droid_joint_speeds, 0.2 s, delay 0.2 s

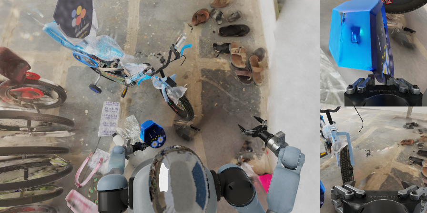R joints -107 63 84 113 24 -23 -56, 299 -456 557, 76 31 -57, 37 -93 0, 104. L joints 53 -78 -22 -31 1 0 51, 289 125 68, 24 -68 -69, -53 -69 49, 20. Camera 51 30 1659, 32 -1 -95, -9 -100 -2

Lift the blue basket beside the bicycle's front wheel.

[-0.10, -0.06, -0.02, 0.00, 0.11, 0.04, 0.10, 0.00, 0.24, 0.05, 0.04, -0.55, 0.03, 0.23, 0.05, 1.00]
